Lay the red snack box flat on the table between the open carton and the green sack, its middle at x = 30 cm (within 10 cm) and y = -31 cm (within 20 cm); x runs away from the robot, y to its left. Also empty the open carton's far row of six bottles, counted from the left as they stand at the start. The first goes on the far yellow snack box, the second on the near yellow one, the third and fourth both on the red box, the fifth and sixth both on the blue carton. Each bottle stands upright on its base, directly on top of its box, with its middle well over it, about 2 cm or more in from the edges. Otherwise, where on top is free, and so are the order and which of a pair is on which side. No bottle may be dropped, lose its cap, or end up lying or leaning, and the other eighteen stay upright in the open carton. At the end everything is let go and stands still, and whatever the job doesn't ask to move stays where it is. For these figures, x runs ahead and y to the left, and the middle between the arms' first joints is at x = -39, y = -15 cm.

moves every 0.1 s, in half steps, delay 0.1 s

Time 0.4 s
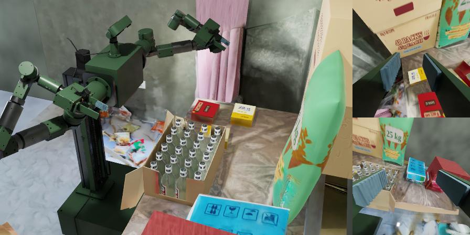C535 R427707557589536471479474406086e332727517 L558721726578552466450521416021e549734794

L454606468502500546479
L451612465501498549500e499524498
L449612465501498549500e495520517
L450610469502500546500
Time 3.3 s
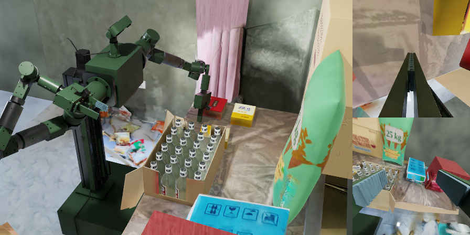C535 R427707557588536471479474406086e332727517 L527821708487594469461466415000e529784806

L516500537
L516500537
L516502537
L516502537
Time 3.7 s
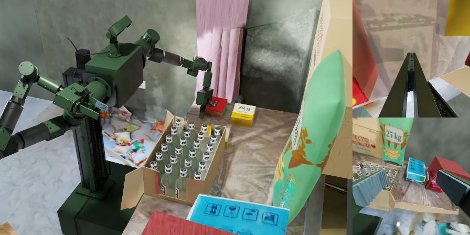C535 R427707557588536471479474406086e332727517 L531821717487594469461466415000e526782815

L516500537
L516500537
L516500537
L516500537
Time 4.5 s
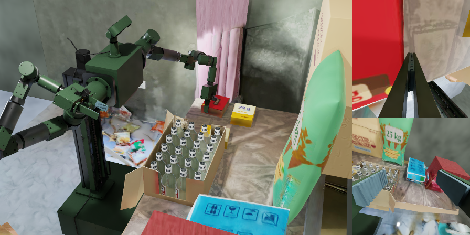C535 R427707557588536471479474406086e332727517 L538820731486594468461465415000e520778827

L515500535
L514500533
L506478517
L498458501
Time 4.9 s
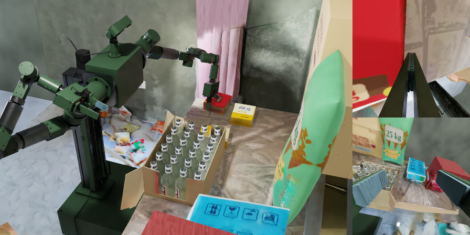C535 R427707557588536471479474406086e332727517 L541820738486594469461466415000e517775832

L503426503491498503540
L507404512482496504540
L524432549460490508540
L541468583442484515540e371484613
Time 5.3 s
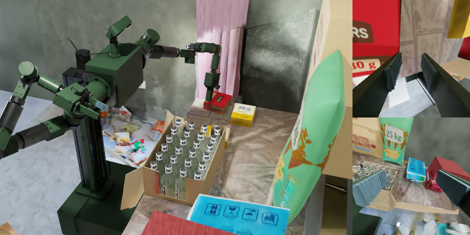C535 R427707557588536471479474406086e332727517 L543803741484586452464450421050e512770839

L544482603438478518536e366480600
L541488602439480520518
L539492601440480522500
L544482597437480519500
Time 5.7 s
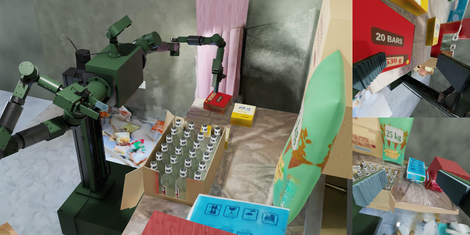C535 R427707557588536471479474406086e332727517 L553799763484553416483415450086e491770854

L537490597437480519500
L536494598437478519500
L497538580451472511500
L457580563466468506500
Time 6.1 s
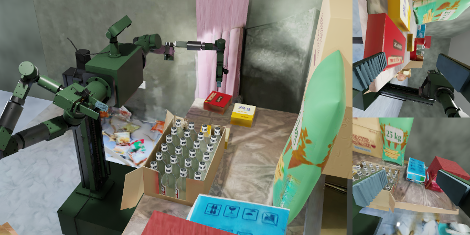C535 R427707557588536471479474406086e332727517 L559800782497510401497401490086e479778854

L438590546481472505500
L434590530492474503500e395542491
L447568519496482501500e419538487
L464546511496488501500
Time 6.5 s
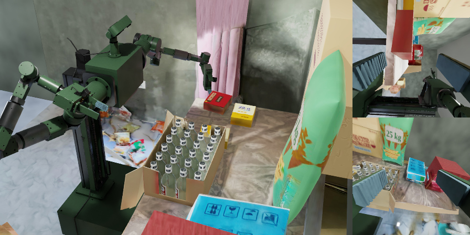C535 R427707557588536471479474406086e332727517 L546819790515501401501400499086e461785854

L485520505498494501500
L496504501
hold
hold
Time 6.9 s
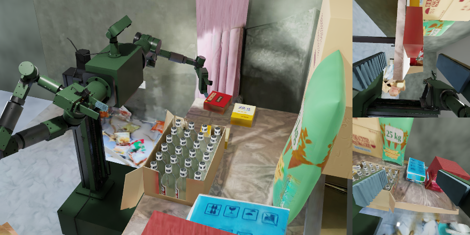C535 R427707557588536471479474406086e332727517 L544821790517501402501400500086e457788853

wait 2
L519494495
L538490488
L537490467
L528492449
L518496444e508526480
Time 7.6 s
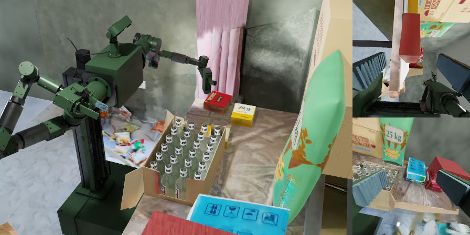C535 R427707557588536471479474406086e332727517 L551819786518501402501400499086e461789851

L512500445e503526480
L508500457
L504498471
L502498487497500499460
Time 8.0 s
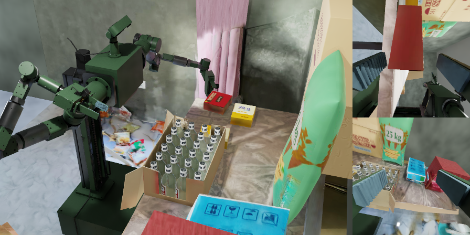C535 R427707557588536471479474406086e332727517 L553819775518501402500400500086e462793848

L501500496497500499460
L500500500500500500460
L501500502500500500460
L500498500500500500460
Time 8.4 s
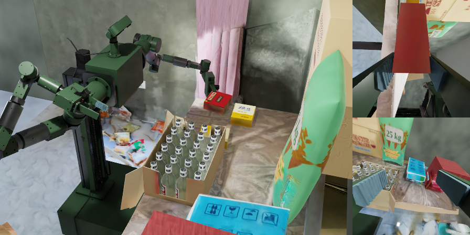C535 R427707557588536471479474406086e332727517 L553820774518500402501400500046e462794848

L500498500500500500460
L500500500500500500460
L500500500500500500460
L500484500
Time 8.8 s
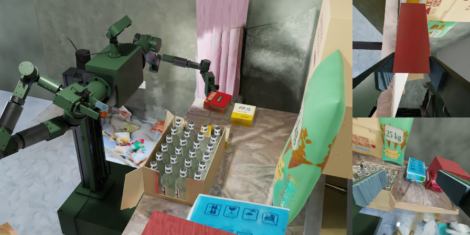C535 R427707557588536471479474406086e332727517 L553820774518500402501400500046e461794848

L500468500
L500456500
L500448500
L499426503
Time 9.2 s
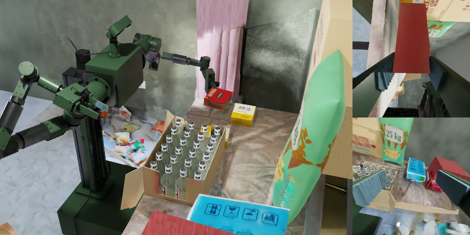C535 R427707557588536471479474406086e332727517 L553810774518500402500400500046e460789851

L499410503
L501414502
L500424500e495478515
L500446500e496492506
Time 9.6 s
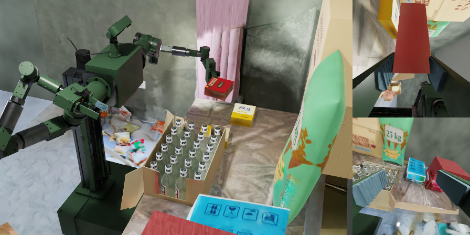C535 R427707557588536471479474406086e332727517 L553792774517500402501400500046e459782856

L500464500
L500484500
L501496502
hold
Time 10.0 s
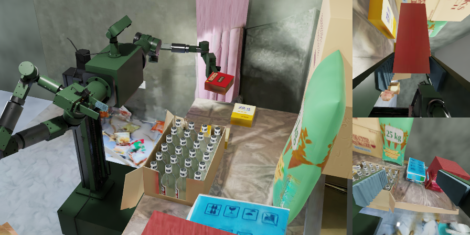C535 R427707557588536471479474406086e332727517 L553787774517500402500400500046e459781857

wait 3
L507488485
L514476467502500499490
L526456444504500501490
L537440425506500500490
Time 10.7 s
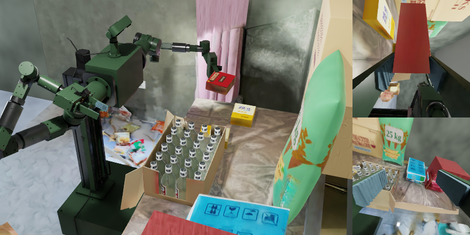C535 R427707557588536471479474406086e332727517 L556783769518501402501400499046e462780857

L539432409506500500490
L542430400506500500490e585488488
L539440392508502499490e593496475
L537450384508504497490
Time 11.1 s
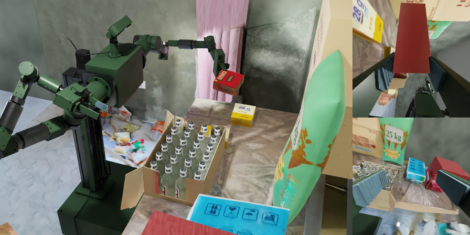C535 R427707557588536471479474406086e332727517 L564770749517507402503400494046e478776856

L532462378508504497490
L526472373508504497490
L523482370508504497490
L523486370508504499490
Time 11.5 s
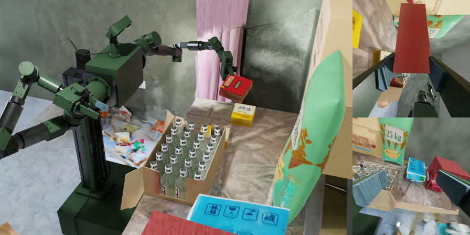C535 R427707557588536471479474406086e332727517 L571764719514514402503401486045e502775844

L521486371508506499490
L520484369508506497490
L522484367508504497490
L520486369508504497490e584496393
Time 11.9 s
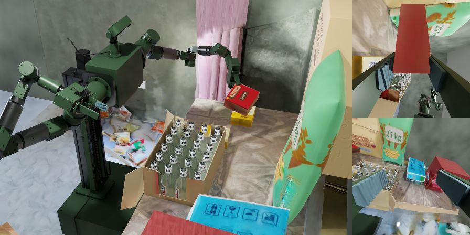C535 R427707557588536471479474406086e332727517 L576763691511521403503402480045e523774825

L520486369508506497490e577494385
L520488369506506500490
L520490367506504500490
L517492364508506499490
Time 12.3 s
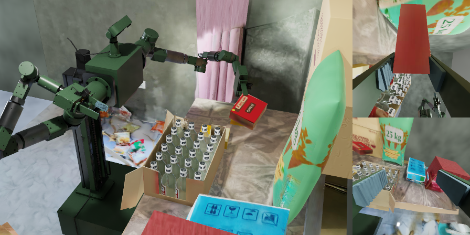C535 R427707557588536471479474406086e332727517 L580762666508526404502403474045e536772804

L513516372506506500490
L511540379504504499490
L502576401
L493598422
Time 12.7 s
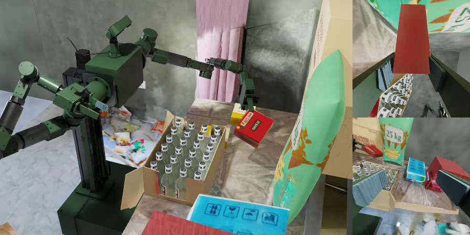C535 R427707557588536471479474406086e332727517 L583768640505530405501405470045e543771781

L488616445
L488626460e461574457
L489610470e461568463
L489594474
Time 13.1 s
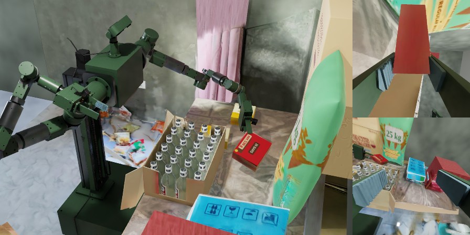C535 R427707557588536471479474406086e332727517 L581796629504530405500405470045e537783770

L492560484
L495542491
L501528496500500500535
L501526497503500501535
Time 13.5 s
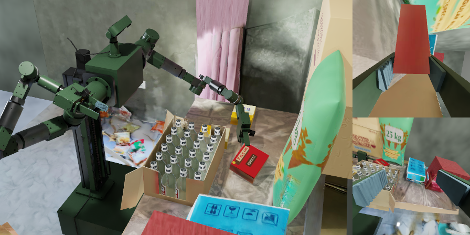C535 R427707557588536471479474406086e332727517 L580805626504530405501405470049e534789767

L500522494507500502527
L499520492513500500507
L499518492515502499500
L501518491515502499500
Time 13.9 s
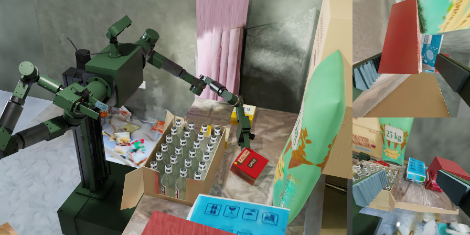C535 R427707557588536471479474406086e332727517 L580810625504536407501407464080e534788764

L501516491515500499500
L501516491513500500500
L502508495506500500500
hold
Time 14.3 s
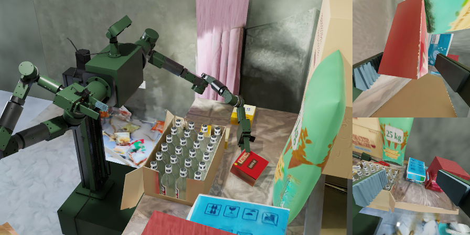C535 R427707557588536471479474406086e332727517 L580813624503545411501411455080e537784762

hold
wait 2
L497502516
L499502532
L501502542
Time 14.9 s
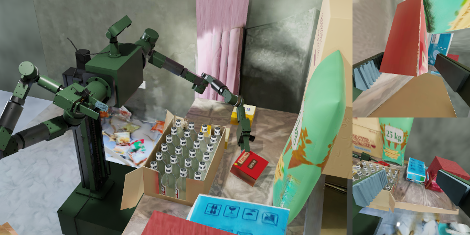C535 R427707557588536471479474406086e332727517 L580812626503545411501411455080e537784764

L499502545
L500492540
L501482538
L500448530
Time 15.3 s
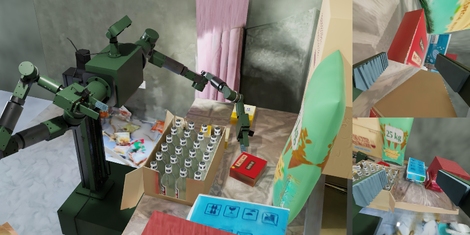C535 R427707557588536471479474406086e332727517 L580810635503544410501410456080e538783772

L499416522
L501390521
L500380523503500497500
L478384523519500487460
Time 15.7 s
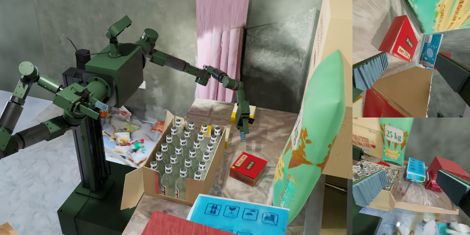C535 R427707557588536471479474406086e332727517 L579793639503545411502411455080e541776777

L456392520530500478460e537410495
L441432513542500468473e533410469
L425472504550502463491
L422488501554502461500
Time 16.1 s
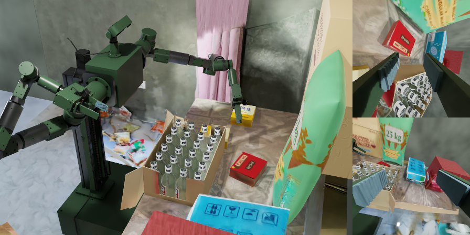C535 R427707557588536471479474406086e332727517 L568775643513565425488426433040e548757773

L422496501555502463500
L420498497554502461500
L418498496553502464500
L427498499550502467500
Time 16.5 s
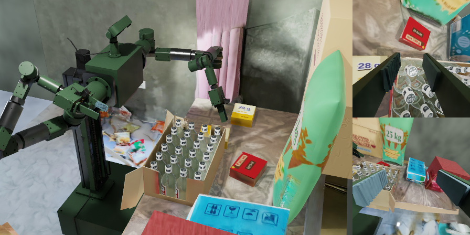C535 R427707557588536471479474406086e332727517 L551775643534584457472465411038e549736752

L432496495542502470500
L454498497530502478500e462466414
L467498497521502486500e472484442
L484500497509500495500
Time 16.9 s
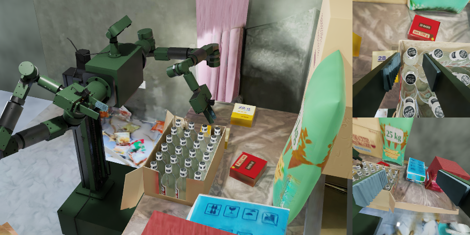C535 R427707557588536471479474406086e332727517 L538775643550585482468499405038e542723729

hold
hold
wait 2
L508518499
L518534498
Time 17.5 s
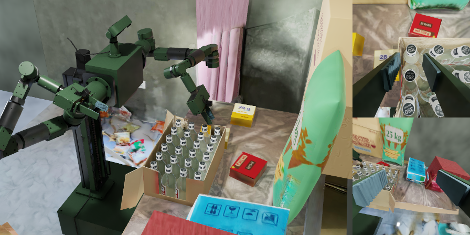C535 R427707557588536471479474406086e332727517 L538775642551584482468500405038e541723727

L522538496
L521538494
L519536495
L519534495
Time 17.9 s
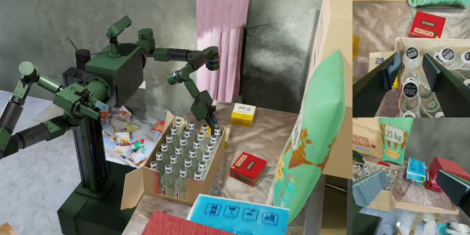C535 R427707557588536471479474406086e332727517 L542783642551584482468500405038e542727728

L517532494
L517530494
L509516497500500500462
L502504499500500500462
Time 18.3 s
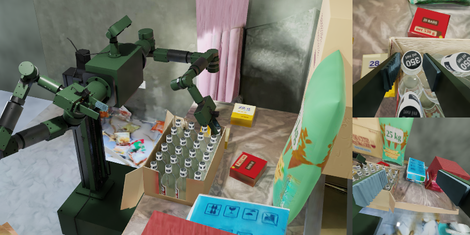C535 R427707557588536471479474406086e332727517 L546789640551584482468500405027e542731728

L500500500502500499473
L501500502502500499473
L501500502500500500473
L500484500
L500468500
L500454500
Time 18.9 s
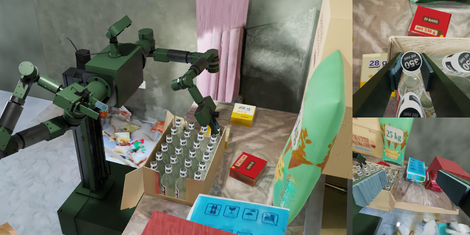C535 R427707557588536471479474406086e332727517 L546788641550585483468500405027e542730728

L500442500
L500418500
L502400499
L502390499e490450495
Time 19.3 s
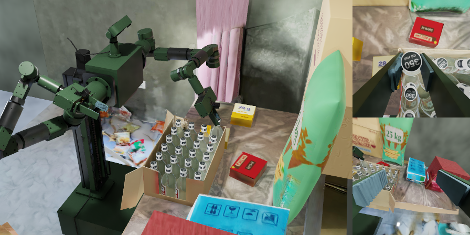C535 R427707557588536471479474406086e332727517 L546774641550585483468500405027e541722728

L500386500e486448492
L500400500
L500414500
L500438500
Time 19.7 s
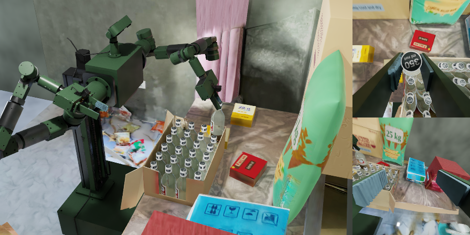C535 R427707557588536471479474406086e332727517 L546751641550585483468500405027e539711727

L500456500
L500478500
L500494500
hold
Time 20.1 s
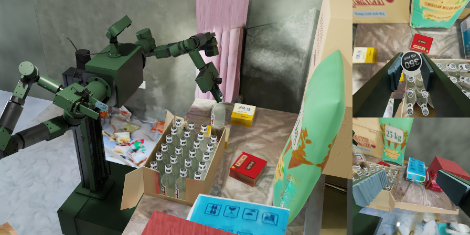C535 R427707557588536471479474406086e332727517 L546744641550585483468500405027e538706727

hold
L510498516
L519498534
L535500562
L549500582500498500490
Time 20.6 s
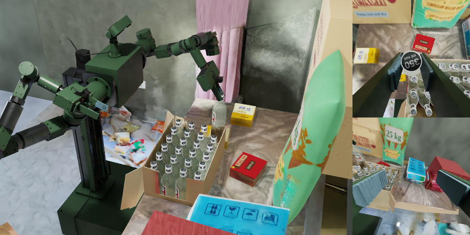C535 R427707557588536471479474406086e332727517 L548744646550585483468500405027e540707732

L560500600
L562498607499496498490
L564498611
L564500613
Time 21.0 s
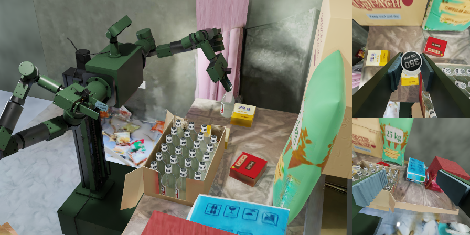C535 R427707557588536471479474406086e332727517 L561744667551584484469500405027e547711752

L564500611500496500490e516538603
L564500611e511538600
L563502609500496500490
L564500611
